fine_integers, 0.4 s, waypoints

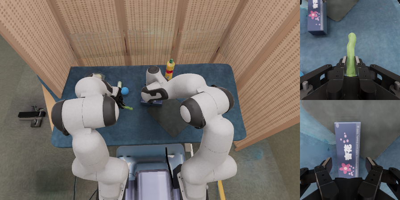R 520 4 77, -2 -1 -100, -99 14 1, 66. L 448 214 93, -10 -50 -86, -98 21 -1, 15. Camera -102 42 1176, 48 -2 -87, 0 -100 2
52038,355,7656,20463,-23626,-93,6578,44760,21446,9287,16856,-20992,4756,1509

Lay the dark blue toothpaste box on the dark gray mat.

52104,446,4242,20549,-23730,77,6562,44775,21447,9323,16877,-20977,4758,0
